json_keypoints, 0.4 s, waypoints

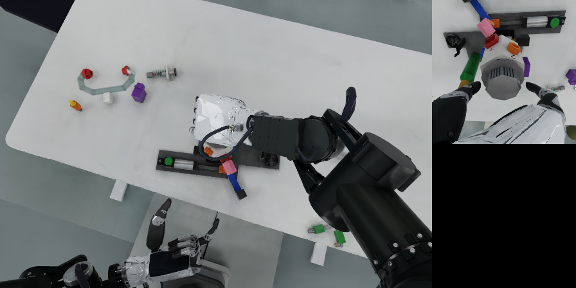R 412 52 198, 24 7 -97, -20 98 2, 61, tips 0 89 197, 0 177 206, -11 117 143, -31 122 144, -48 129 144. L 246 41 166, 98 -6 19, 1 -95 -32, 93, tips 25 75 196, 26 190 207, 31 119 145, 50 121 142, 66 128 140. Camera 241 -21 760, 25 12 -96, 36 -93 -2
{"right": {"points": [382.8, 43.6, 314.1, 420.0, 12.3, 197.0, 403.7, 92.1, 198.9], "thumb": [-0.1, 89.0, 196.6], "index": [-0.5, 177.0, 206.4], "middle": [-11.0, 117.1, 143.2], "ring": [-30.5, 121.8, 144.2], "little": [-48.0, 129.4, 144.4]}, "left": {"points": [127.8, 47.4, 143.4, 245.8, -12.8, 147.8, 245.2, 94.1, 183.4], "thumb": [24.7, 74.7, 195.7], "index": [25.9, 189.9, 206.8], "middle": [31.2, 119.0, 145.5], "ring": [49.5, 121.2, 142.2], "little": [66.2, 128.2, 139.7]}}

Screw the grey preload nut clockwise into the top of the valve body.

{"right": {"points": [371.0, 27.1, 306.1, 429.7, 16.3, 195.0, 391.5, 83.8, 195.4], "thumb": [-0.2, 89.6, 196.7], "index": [-0.5, 176.4, 206.4]}, "left": {"points": [128.1, 47.3, 143.0, 246.1, -13.9, 147.3, 245.4, 95.2, 183.6], "thumb": [24.7, 74.8, 195.8], "index": [25.9, 189.8, 206.9], "ring": [49.5, 121.2, 142.0]}}
